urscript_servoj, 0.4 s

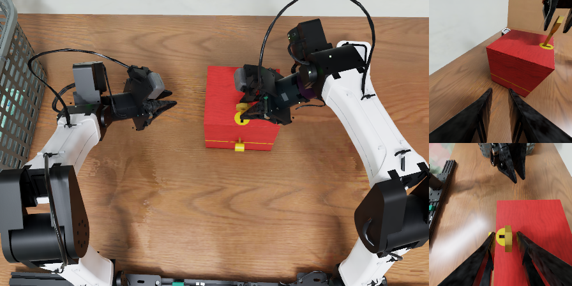R joints 16 108 97 -65 -44 -68, 359 -36 204, -1 71 -70, 100 -2 -3, 34. L joints 7 103 62 -11 59 47, 413 137 151, 38 -82 -42, -91 -42 0, 26. Camera 27 26 893, 35 1 -94, 0 -100 -1
servoj([0.2805, 1.8812, 1.6871, -1.1263, -0.7718, -1.1879]) # right
rq_move(160) # right
servoj([0.1141, 1.8019, 1.0815, -0.1855, 1.0252, 0.8230]) # left
rq_move(182) # left

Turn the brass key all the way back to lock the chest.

servoj([0.2795, 1.8579, 1.6853, -1.0967, -0.7592, -1.1536]) # right
rq_move(161) # right
rq_move(183) # left
